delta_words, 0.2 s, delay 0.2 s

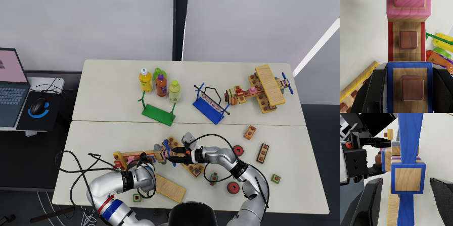R -7 874 249, -93 36 13, 32 54 78, 49. L -119 920 250, -16 68 71, -34 -72 61, 31. Camera 1048, -1 90 44, 100 2 0

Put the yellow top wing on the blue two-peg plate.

R right 40 near 16 tipaway 1 tipright 1 open 4 L close 15
